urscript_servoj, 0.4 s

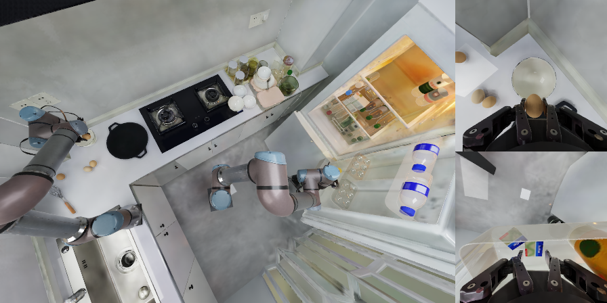R joints -11 -66 103 -146 -106 42, -64 -969 123, -34 -26 -91, 59 -81 1, 54. L joints 97 -69 99 -120 -89 118, 568 514 118, 0 1 -100, 94 -34 -1, 42. Camera 69 -279 1114, 23 -13 -96, -19 -98 8
servoj([-0.1841, -1.1454, 1.7982, -2.5526, -1.8555, 0.7270]) # right
rq_move(97) # right
servoj([1.6970, -1.2037, 1.7320, -2.1007, -1.5604, 2.0578]) # left
rq_move(134) # left

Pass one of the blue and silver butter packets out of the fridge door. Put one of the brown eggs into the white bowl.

servoj([-0.1846, -1.1185, 1.8022, -2.5859, -1.8675, 0.7153]) # right
rq_move(99) # right
servoj([1.7427, -1.1459, 1.6797, -2.1100, -1.5607, 2.1026]) # left
rq_move(252) # left
